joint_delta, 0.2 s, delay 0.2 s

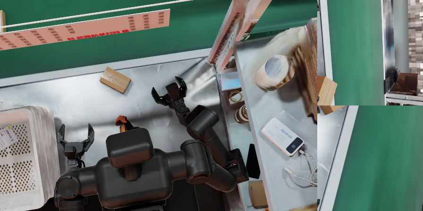R joints 21 -29 -4 -151 -48 64 -22, 397 -178 227, 77 24 -58, 30 -95 0, 108. L joints 73 10 8 -149 8 -3 -3, 268 234 263, 96 -11 -25, -12 -99 -1, 108. Camera -11 -88 1992, 17 -3 -99, -15 -99 0

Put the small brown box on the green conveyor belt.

R328429739658596427626500
